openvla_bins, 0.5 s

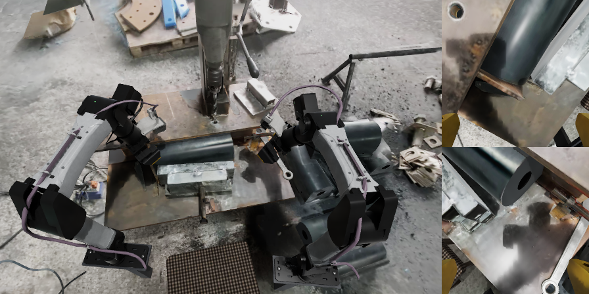R 160 -6 821, -51 23 83, 59 -61 53, 94. L -246 0 798, 15 37 91, 66 65 -38, 94. Camera 885, 1 -57 -82

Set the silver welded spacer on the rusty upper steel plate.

91 141 138 136 94 100 255 149 143 137 121 144 161 255
